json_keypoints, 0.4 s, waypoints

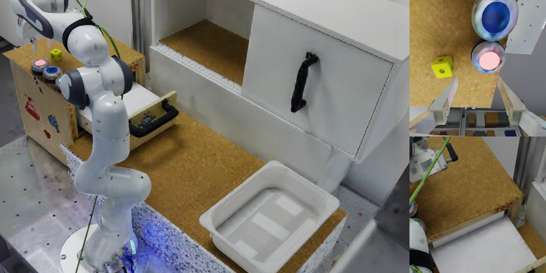R 184 610 321, -6 21 -98, -99 -10 4, 63. Camera -614 -856 1267, 59 47 -66, 66 -75 6
{"arm": {"points": [191.3, 584.3, 437.7, 225.0, 613.7, 318.8, 142.2, 605.6, 322.5]}}

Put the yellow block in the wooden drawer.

{"arm": {"points": [263.7, 548.6, 409.0, 291.6, 611.8, 302.2, 209.6, 593.3, 302.9]}}
